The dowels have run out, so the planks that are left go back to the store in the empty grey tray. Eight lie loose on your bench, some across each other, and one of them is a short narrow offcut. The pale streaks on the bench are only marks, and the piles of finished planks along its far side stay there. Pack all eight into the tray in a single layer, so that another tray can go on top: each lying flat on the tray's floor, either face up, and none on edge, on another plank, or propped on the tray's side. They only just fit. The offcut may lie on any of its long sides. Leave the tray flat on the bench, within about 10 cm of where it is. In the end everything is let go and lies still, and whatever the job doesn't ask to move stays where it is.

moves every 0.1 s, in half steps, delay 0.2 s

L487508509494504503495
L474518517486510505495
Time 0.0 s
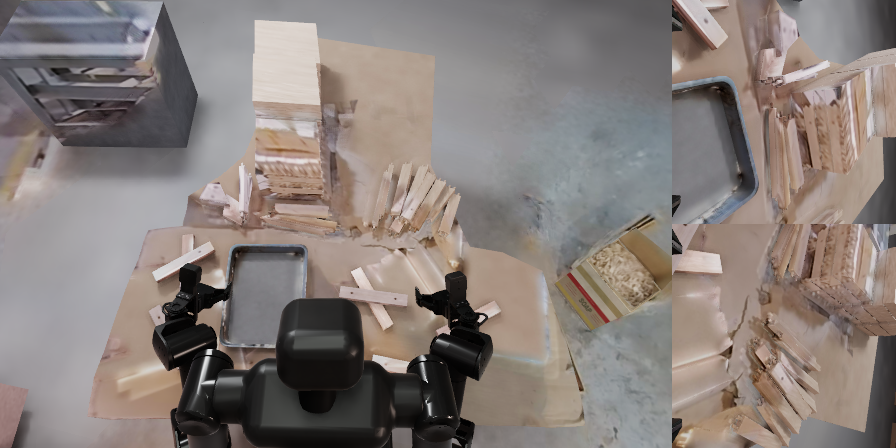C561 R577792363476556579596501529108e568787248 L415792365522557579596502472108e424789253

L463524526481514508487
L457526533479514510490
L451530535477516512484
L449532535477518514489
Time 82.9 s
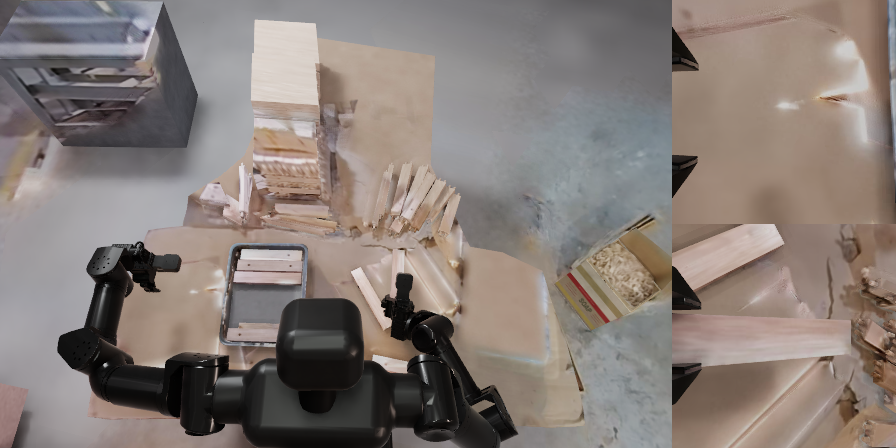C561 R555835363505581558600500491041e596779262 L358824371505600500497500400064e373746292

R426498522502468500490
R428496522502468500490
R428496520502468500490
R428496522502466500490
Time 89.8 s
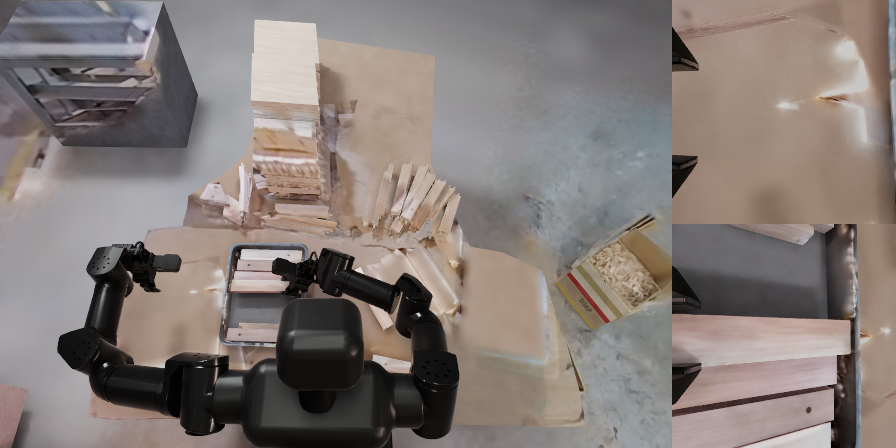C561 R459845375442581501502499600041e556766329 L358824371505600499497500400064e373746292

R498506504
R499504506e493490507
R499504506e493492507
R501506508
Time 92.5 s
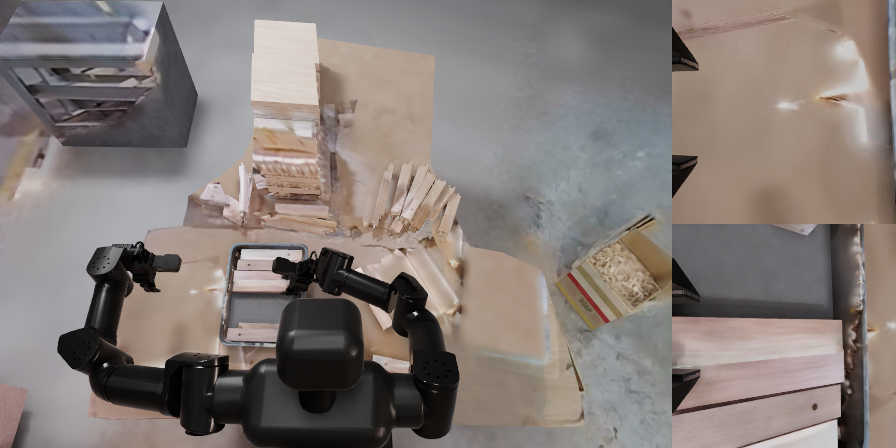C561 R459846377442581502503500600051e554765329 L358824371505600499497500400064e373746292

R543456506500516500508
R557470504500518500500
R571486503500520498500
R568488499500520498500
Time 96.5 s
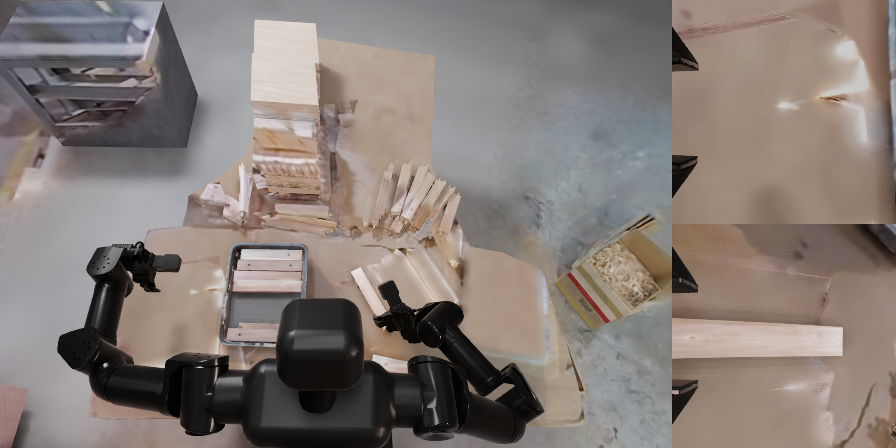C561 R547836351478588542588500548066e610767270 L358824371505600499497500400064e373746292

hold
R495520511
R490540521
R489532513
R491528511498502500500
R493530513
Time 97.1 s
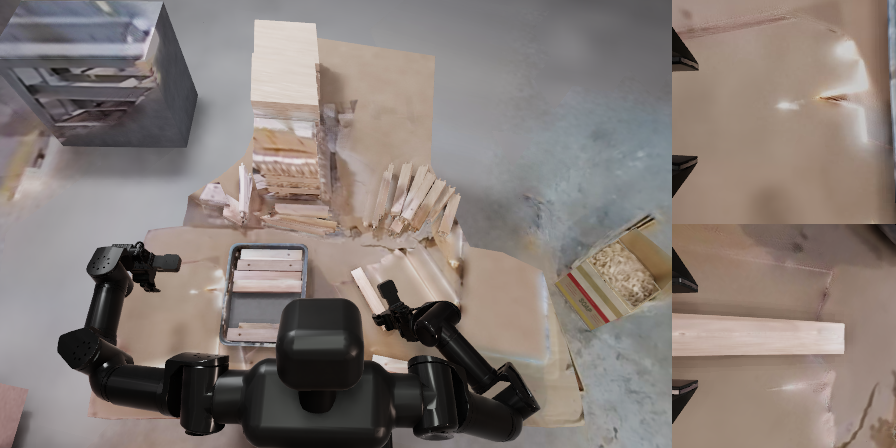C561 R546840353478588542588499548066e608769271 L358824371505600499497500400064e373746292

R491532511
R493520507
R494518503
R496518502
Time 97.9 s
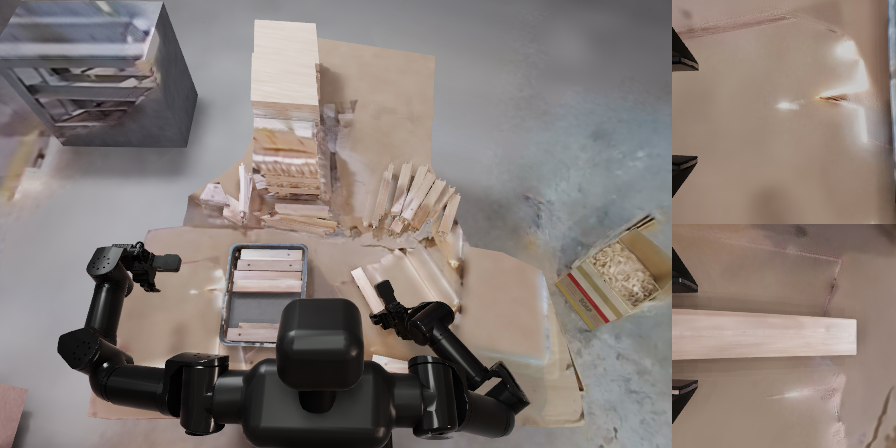C561 R545849356478588542588499547066e605772273 L358824371505600499497500400064e373746292

R496510500
R498510500
R498508500
R498504498500500502462
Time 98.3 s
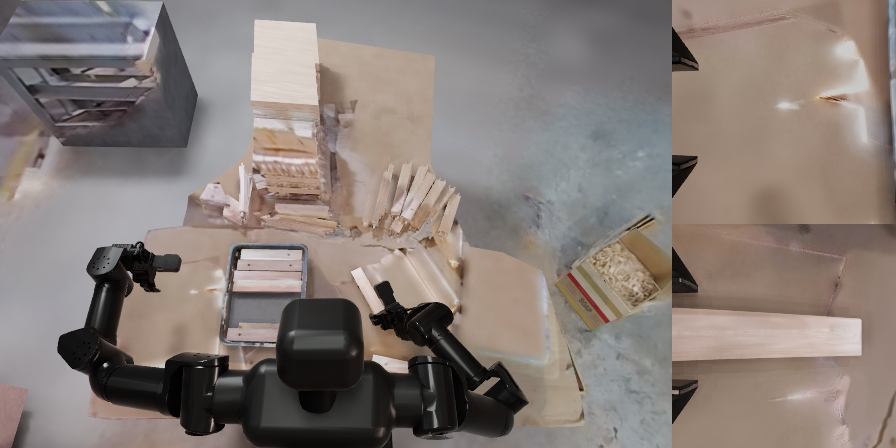C561 R545851356478588542588499547066e604773273 L358824371505600499497500400064e373746292

R496502498500500502462
R500502498500500500472
R500502500500500500487
R500502498500500500487
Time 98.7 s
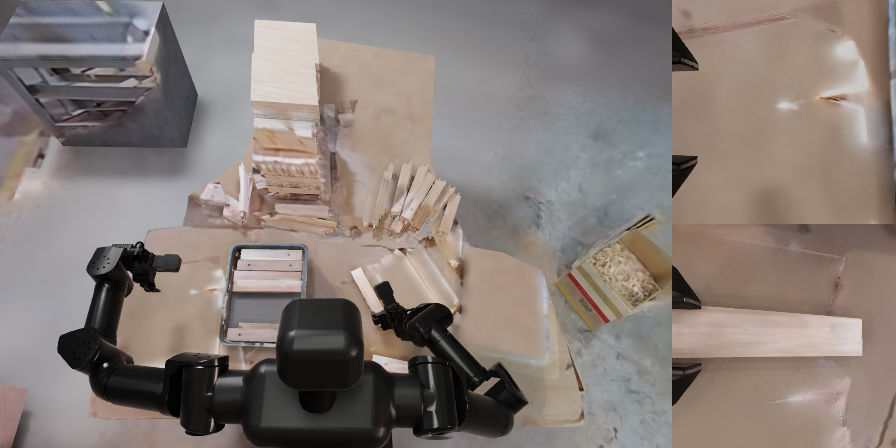C561 R544851356478588542588500547041e604773273 L358824371505600499497500400064e373746292

R500502498500500500487
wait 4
R500484498500496500490
R500466498
R498446504500494500490
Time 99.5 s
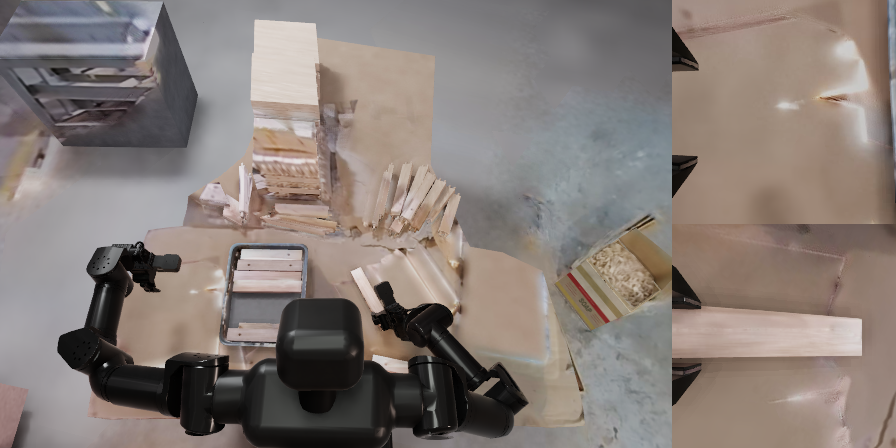C561 R544851356478588542588500547041e605773273 L358824371505600499497500400064e373746292

R497436508502492500490
R484432518504490500490
R472436521502490500490
R451454529502484502490
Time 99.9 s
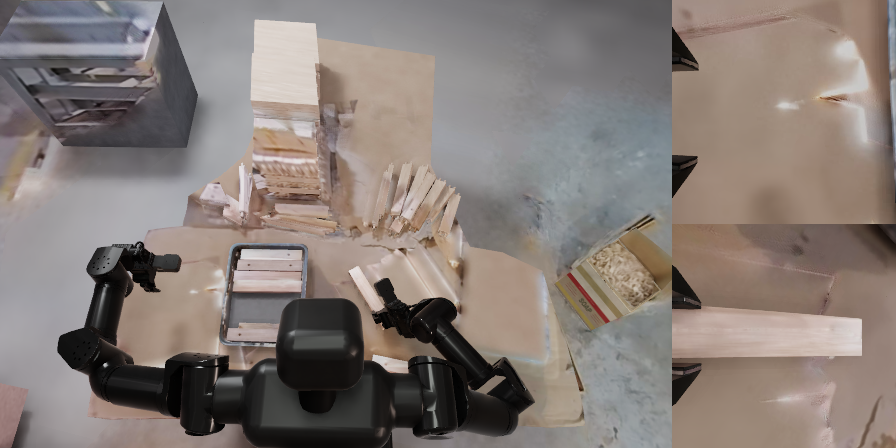C561 R544842355476589540586500552041e606771275 L358824371505600499497500400064e373746292

R439472537504480502490
R433488533502476500490
R431494531502476500490
R431496533502478500490
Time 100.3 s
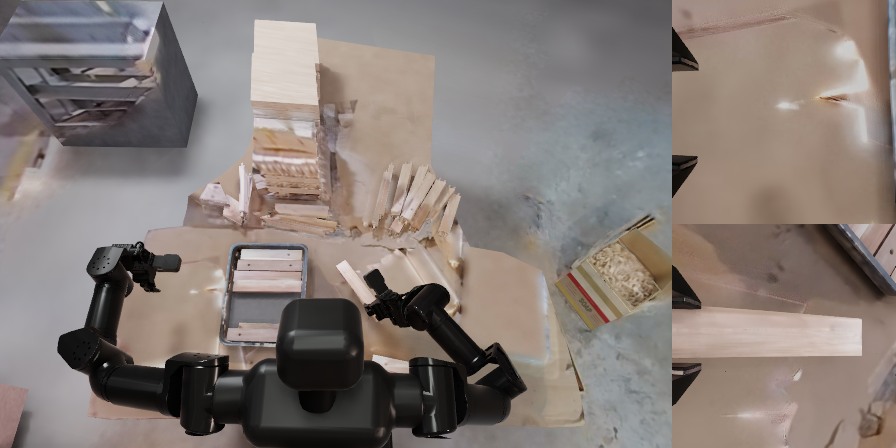C561 R534835360471588537579500561041e603772284 L358824371505600499497500400064e373746292

R431498531500478500490
R431498529502476500490
R430498527502476500490
R428500524502476500490
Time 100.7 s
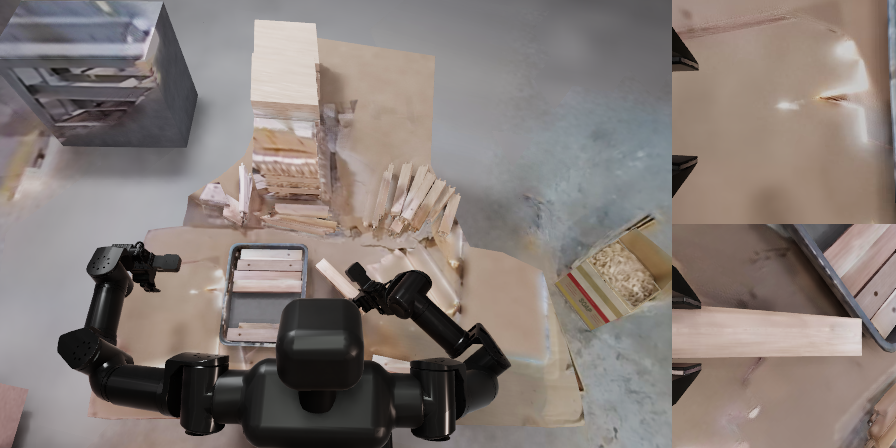C561 R521835365466588532568500573041e597773297 L358824371505600499497500400064e373746292

R428498522502478502490
R427500514502476500490
R429500510502476500490
R426500506500476500490
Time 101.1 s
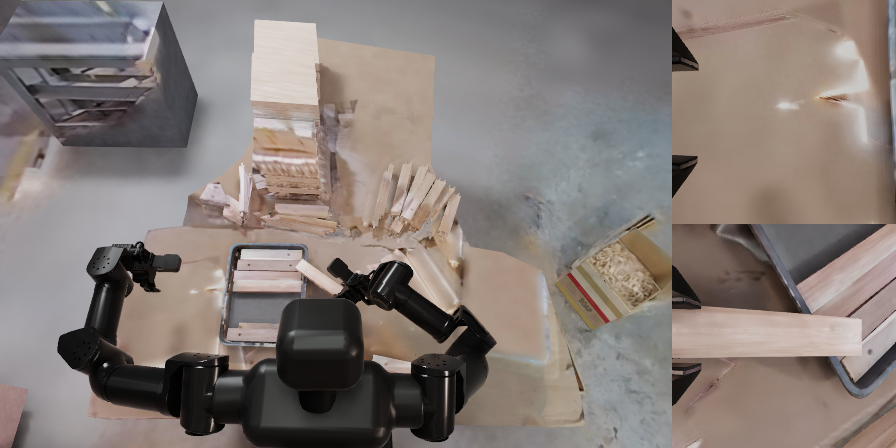C561 R507835369461588526556500583041e590772308 L358824371505600499497500400064e373746292

R428502504500476500490
R428502500502474500490
R429502495502474500490
R429502489502476500490
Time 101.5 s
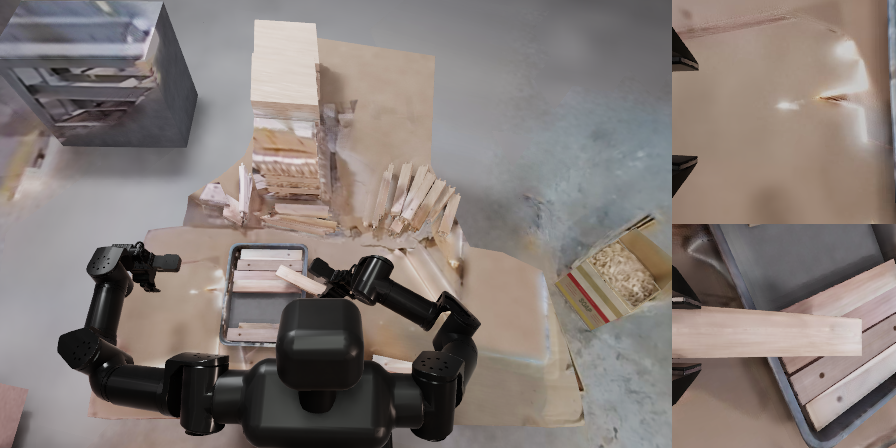C561 R493836369456588519541501591041e582770317 L358824371505600499497500400064e373746292

R430502485502476500490
R430504483500474500490
R432504485502474500490
R459502492502486500490
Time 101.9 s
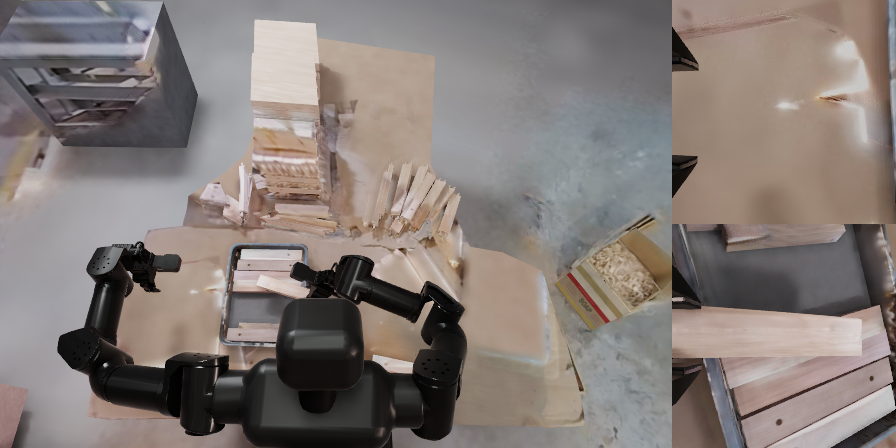C561 R479837366453588511524501597041e574768323 L358824371505600499497500400064e373746292

R465502492502488500490
R461504492500486500490
R452500487500484500490
R476500497502490500490
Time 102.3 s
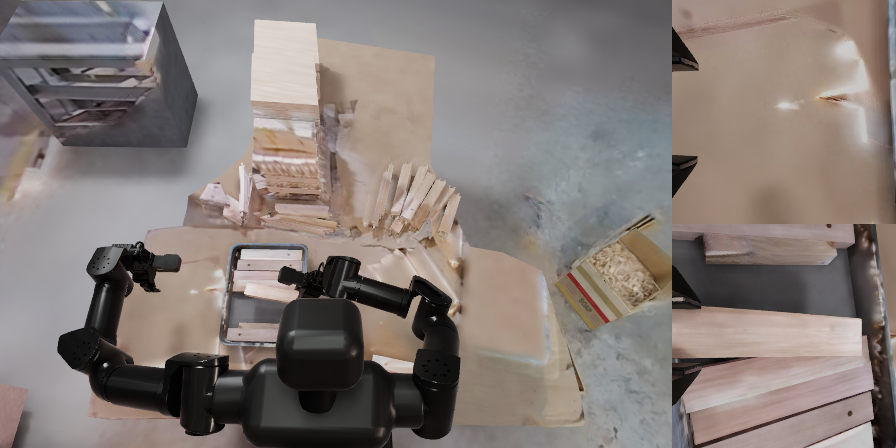C561 R470838364452588506513500599041e567766327 L358824371505600499497500400064e373746292

R480500498502492500490
R481502496500492500490
R475498495500492500490
R482498498502494500490
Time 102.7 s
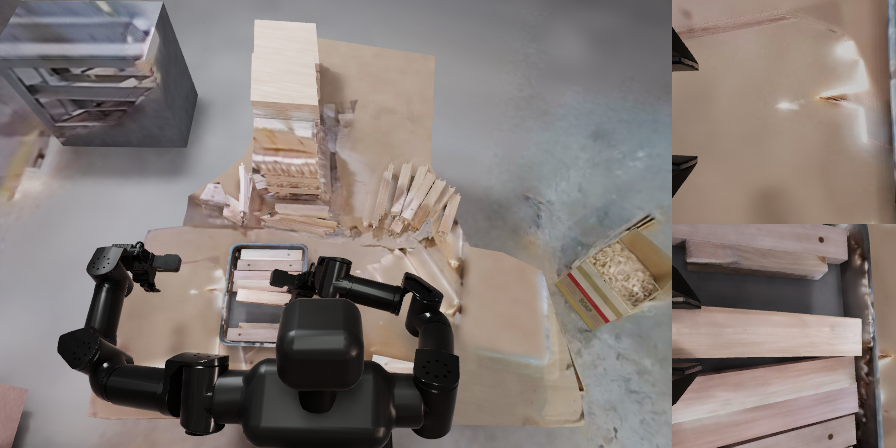C561 R464839362452588503506500600041e562765329 L358824371505600499497500400064e373746292

R484498498502494500490
R488500497
R488500499500496500490
R488498499
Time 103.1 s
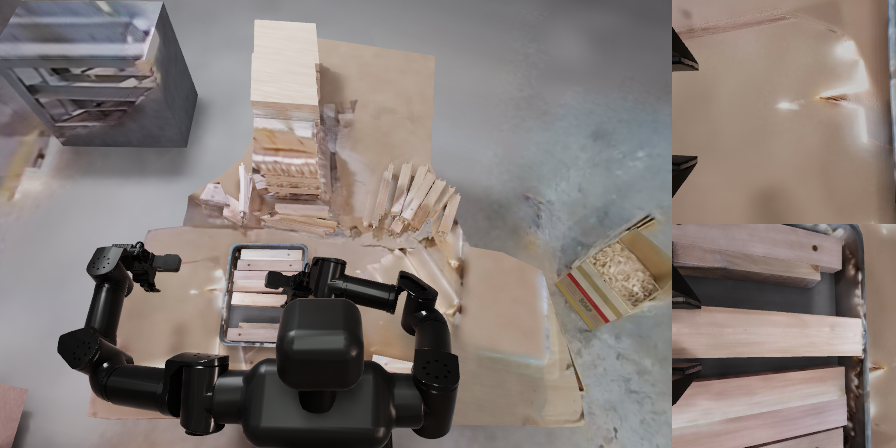C561 R461839361452588501502500600041e559764330 L358824371505600499497500400064e373746292

R488498499500496500490
R490498497
R494498501
hold
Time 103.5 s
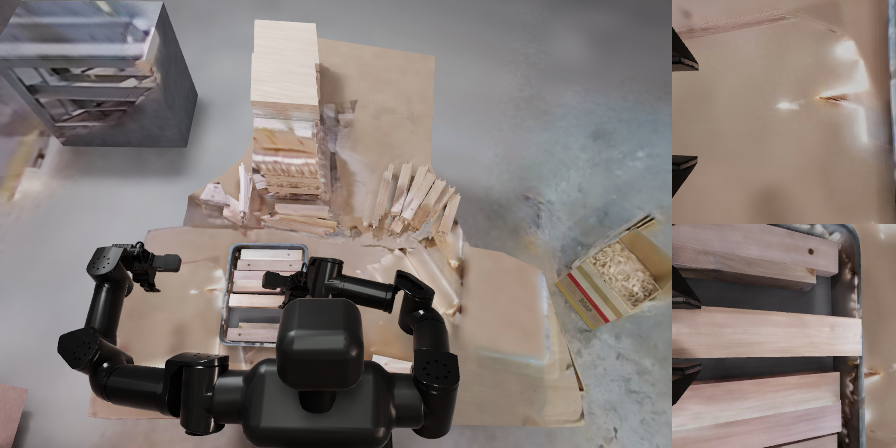C561 R459839361452588499500501600041e558764330 L358824371505600499497500400064e373746292

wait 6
R498504502
R498506504
R499510508
R499512510
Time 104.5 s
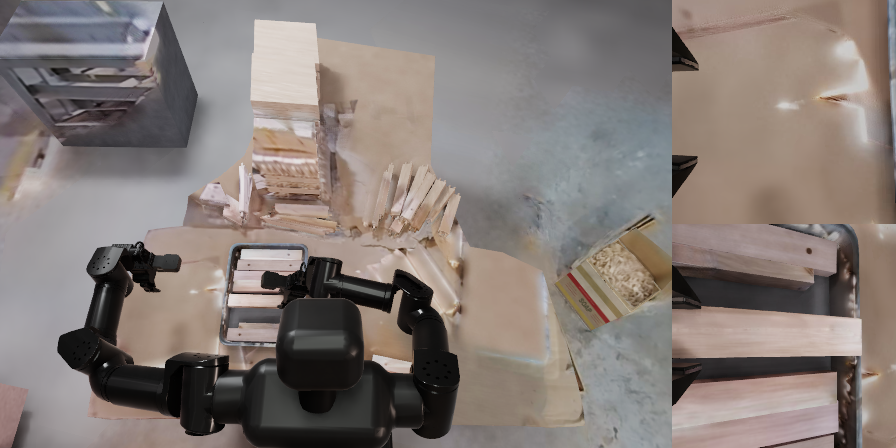C561 R458839361452588499499500600041e557764330 L358824371505600499497500400064e373746292

R499514512500498500490
R499514512
R499514512
R499514510
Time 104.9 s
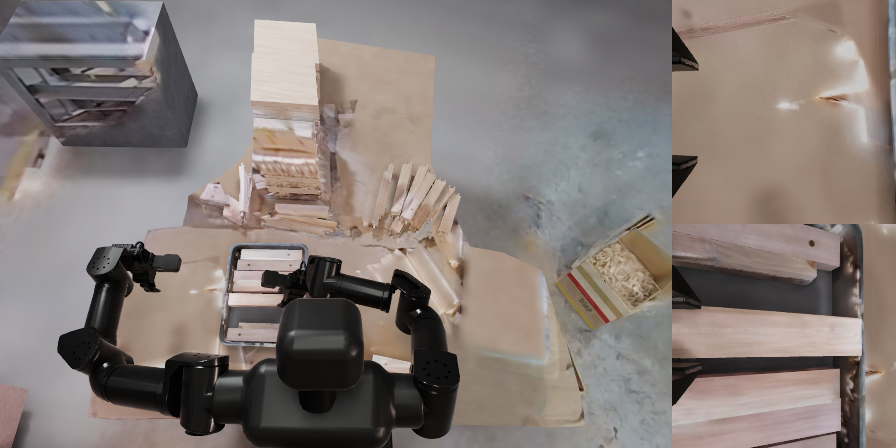C561 R458842363452588499498500600041e555764331 L358824371505600499497500400064e373746292

R499516508
R501518506
R500512500
R500512498
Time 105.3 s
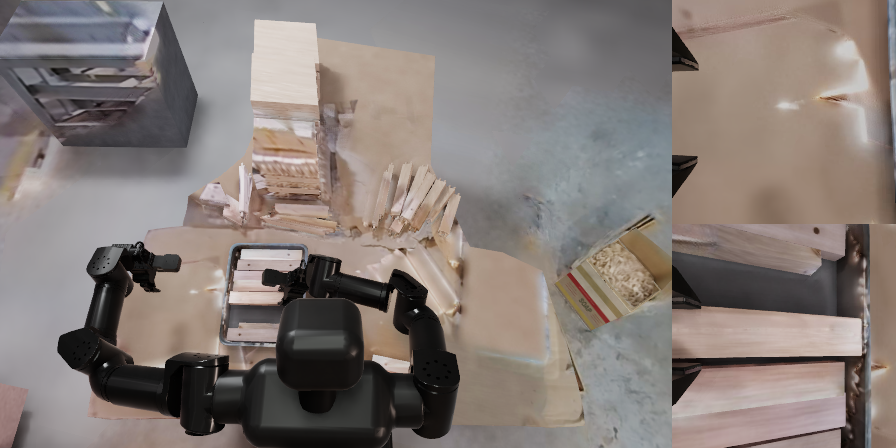C561 R458844366452588499498500600041e554764331 L358824371505600499497500400064e373746292

R500512500
R502514500
R500510502
R500508504
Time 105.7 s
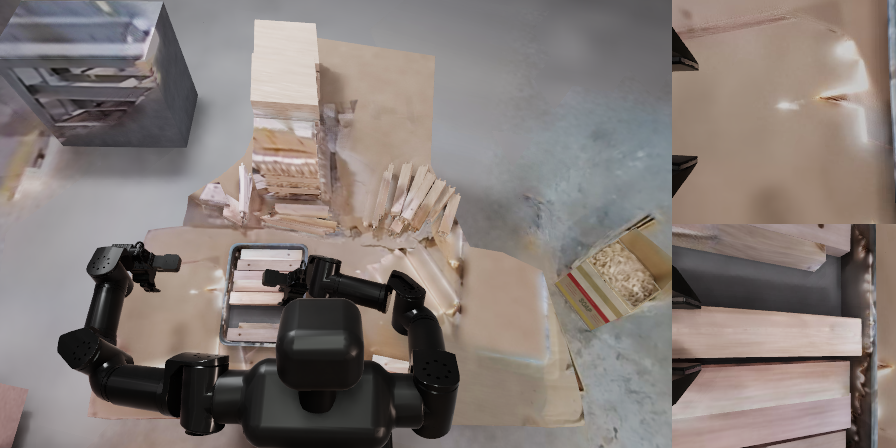C561 R458846366452588499498500600041e553764330 L358824371505600499497500400064e373746292

R501506506
R501504508
R499502506
R501500506
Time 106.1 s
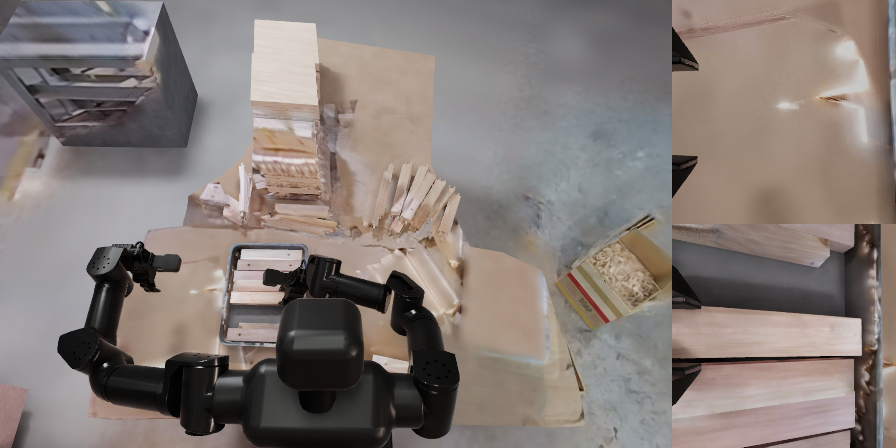C561 R458848367452588499498501600041e552764330 L358824371505600499497500400064e373746292

R502500504
R502500504
R502500504
R502500504
R502500504
R502500504
R502500504
R502500504
R502500504
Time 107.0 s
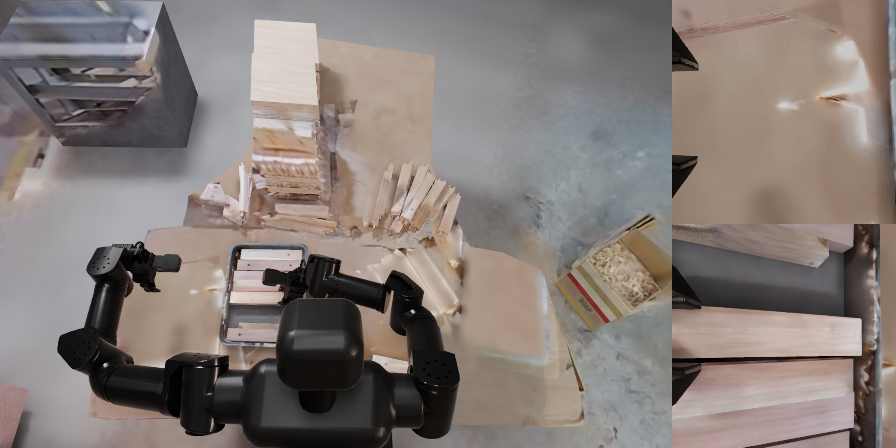C561 R458848367452588498498501600041e551764330 L358824371505600499497500400064e373746292

R500500504
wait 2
R500500504502500500514
R500500504502500500510
R502500502500500500508
R500502496
R497502494
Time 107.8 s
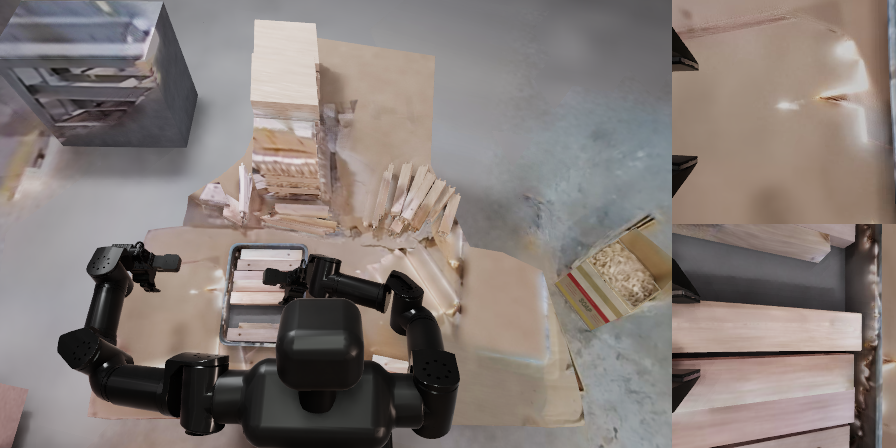C561 R458848368452588500498499600051e552764330 L358824371505600499497500400064e373746292

R497500494
R499480494500500500508
R499460494500500500508
R493446495498500500514
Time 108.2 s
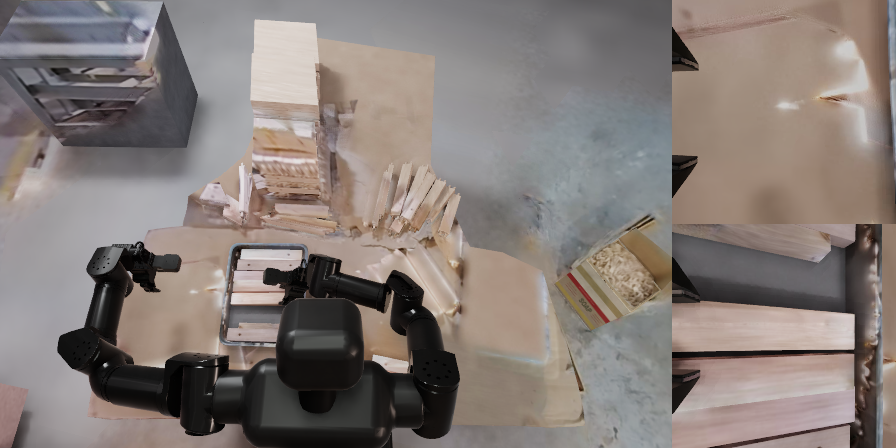C561 R458847368452588500498499600052e552764330 L358824371505600499497500400064e373746292

R493446495498498500509
R493466495498498502506
R497490494
R499502490
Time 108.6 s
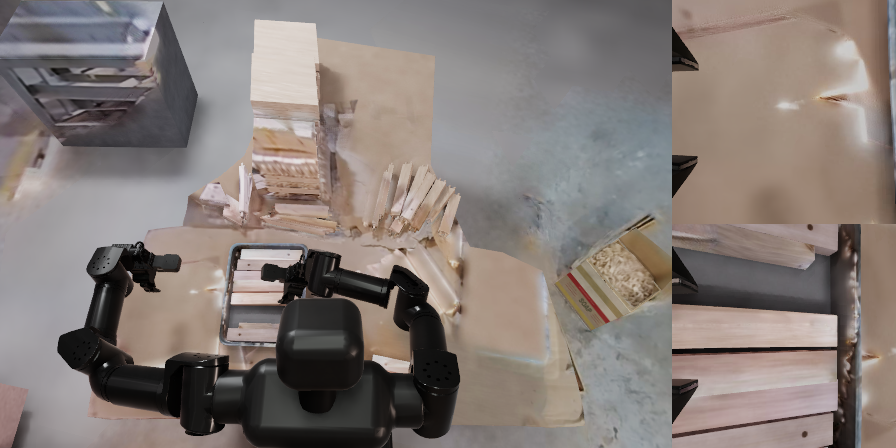C561 R458838369452588501499498600065e554761332 L358824371505600499497500400064e373746292

R497502490
R497502490
R497502490
R497502488
R497502488
R497502492
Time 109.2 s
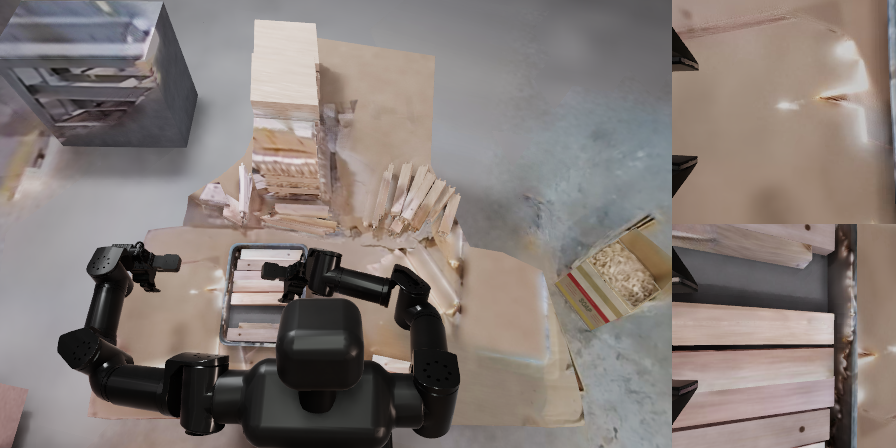C561 R458837369452588501499499600066e555761333 L358824371505600499497500400064e373746292

R497500492
R497500492
R497500492
R497500492
R497502492
R497502494
R498500496
hold
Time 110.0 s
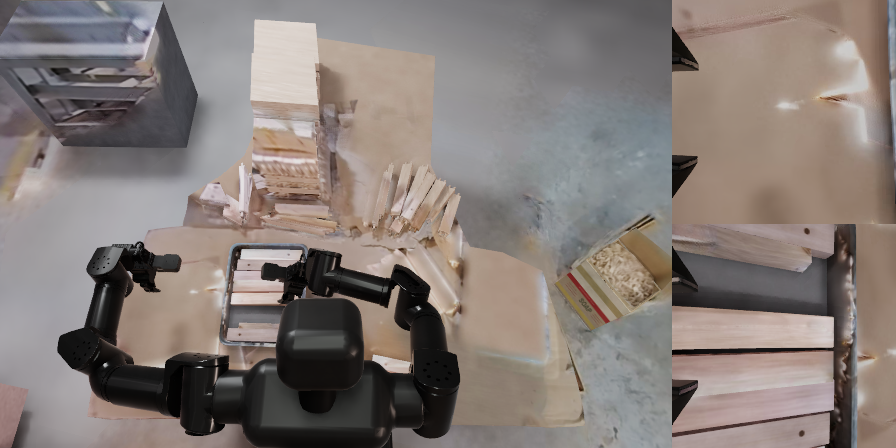C561 R458838368452588500499499600066e555761333 L358824371505600500497500400064e373746292

hold
Re500476516
Re499450532
R505500508e496434539
R509502511e490432537
R507502509e483432532
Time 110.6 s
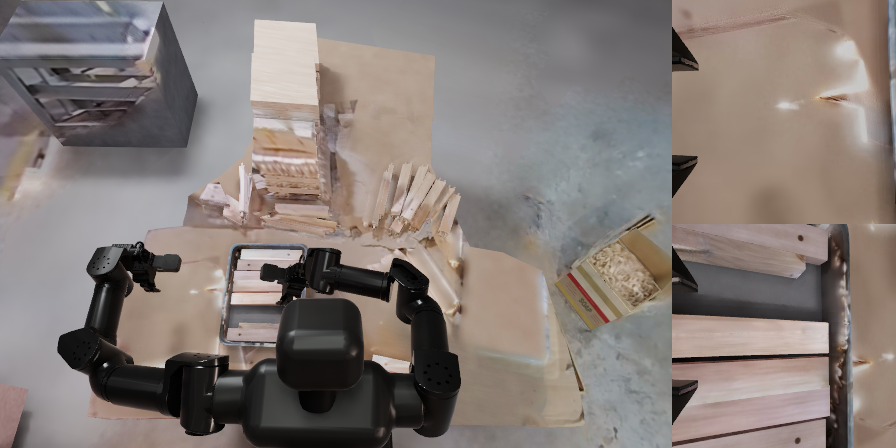C561 R457837366451587498499501600066e554755336 L358824371505600500497500400064e373746292

R509502509e484446524
R507502509
R507502505
hold
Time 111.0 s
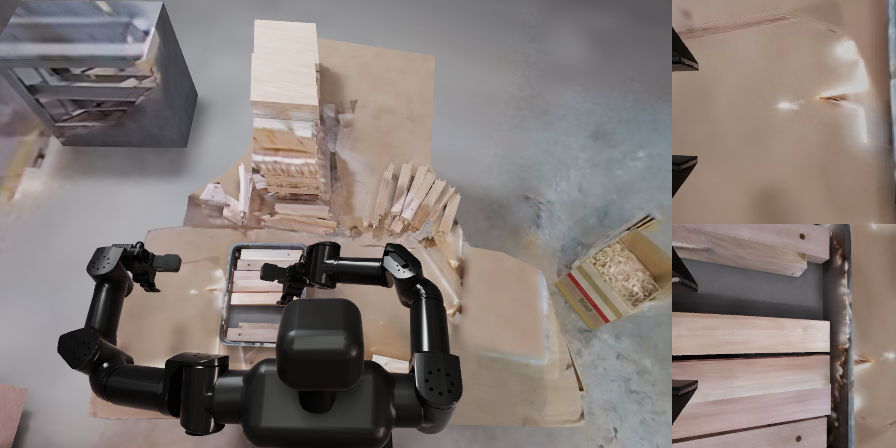C561 R457837367451587499498501600066e552744342 L358824371505600500497500400064e373746292

hold
hold
hold
hold
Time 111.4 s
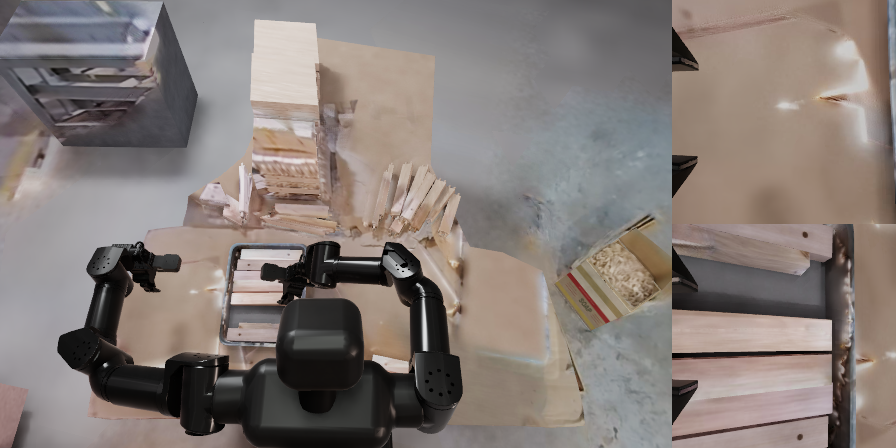C561 R458837367452588499498500600066e551743342 L358824371505600500497500400064e373746292

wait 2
Re487474509
Re473448515
R503502508e461436516
R507502509e475458509
R507502509
R502500504
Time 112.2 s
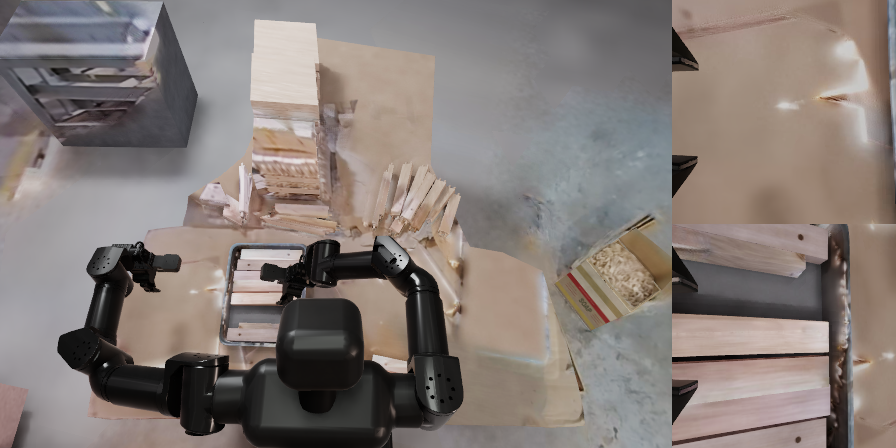C561 R457837367451587499499501600066e548735344 L358824371505600500497500400064e373746292

hold
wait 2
R514496499500502500500
R530494497
R550494501500504500500
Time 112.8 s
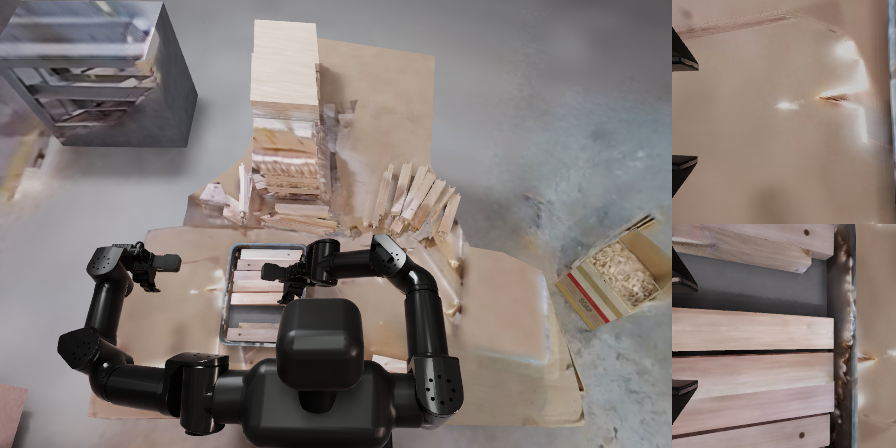C561 R458838368452588499499500600066e548734345 L358824371505600500497500400064e373746292

R560494500e566504499
R568496499500504498500e574506496
R566494495
R566494495
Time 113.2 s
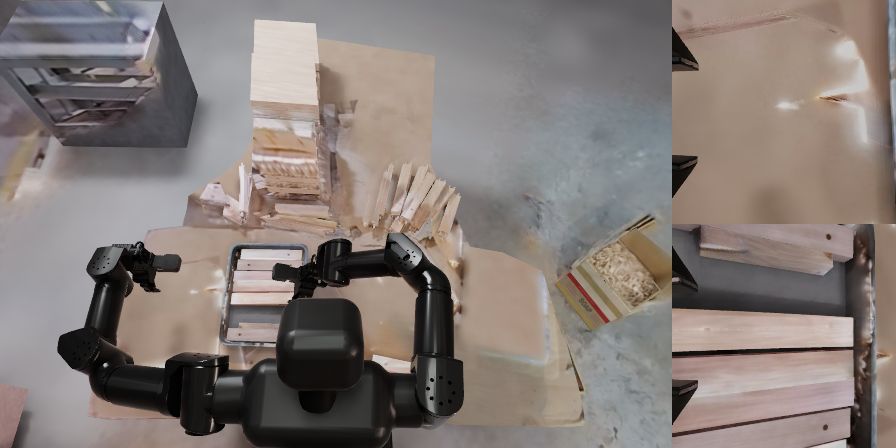C561 R469837368453588501500499600066e557732345 L358824371505600500497500400064e373746292

R570494501
R572494498500502500500
R572494496
R572496496500504500500
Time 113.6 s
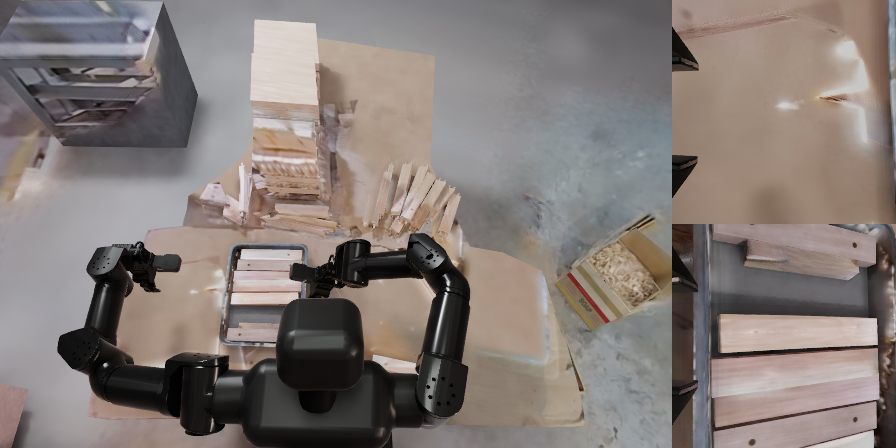C561 R482835367452588501502500600066e570731343 L358824371505600500497500400064e373746292

R572496496
R574496496
R572496496500504500500
R572496494
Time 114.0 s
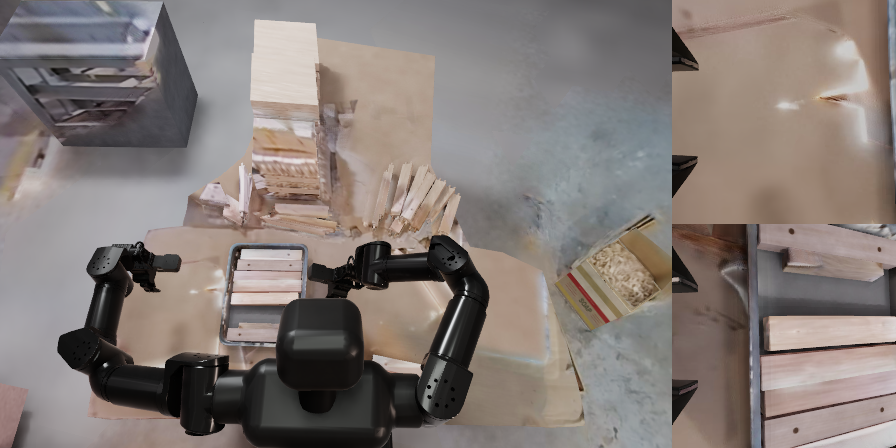C561 R496834366452588502504500600066e582727340 L358824371505600500497500400064e373746292

R572496492
R571496488500502498500
R571496487
R568496481498504500500
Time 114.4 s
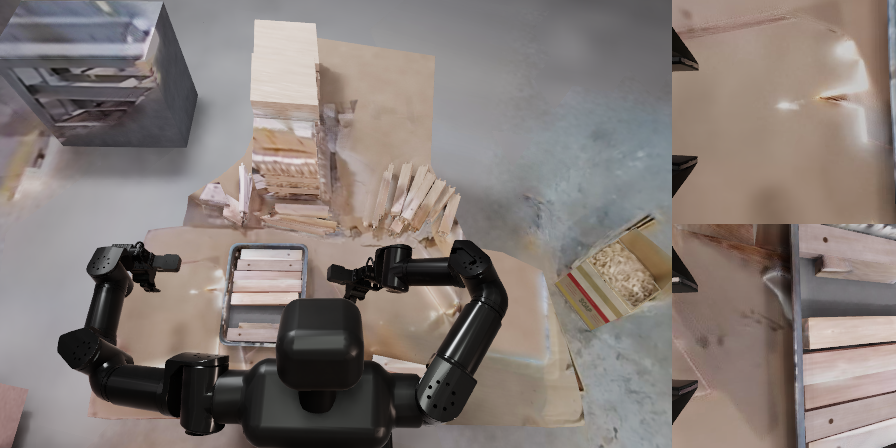C561 R510834365452588503505499600066e593725335 L358824371505600500497500400064e373746292

R570498481
R570500475
R568498473500502500500
R565498469
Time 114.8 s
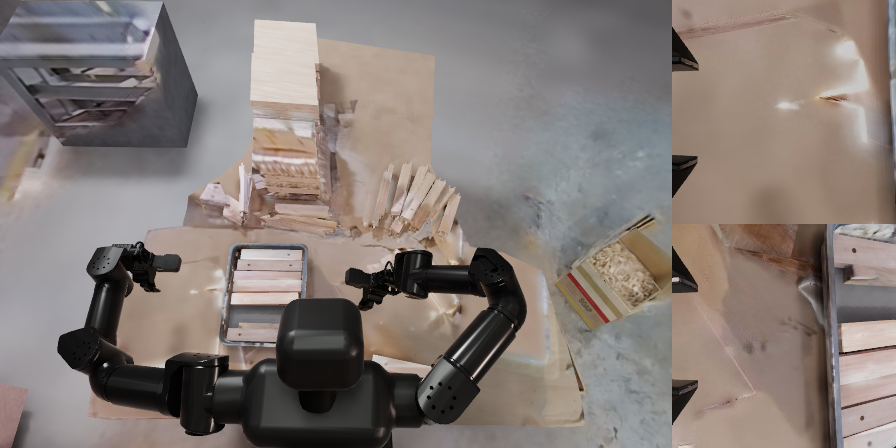C561 R524833362453588504507500600066e602722328 L358824371505600500497500400064e373746292

R563500467500504500500
R563500463
R560500459498504500500
R558500458
